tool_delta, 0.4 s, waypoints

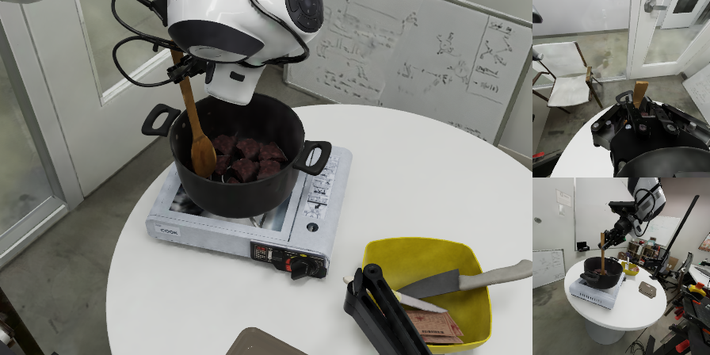R -136 624 799, -54 68 50, 69 2 72, 23. Camera 941, 0 74 67, 100 0 0

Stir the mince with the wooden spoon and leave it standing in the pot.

R500575514497501500477
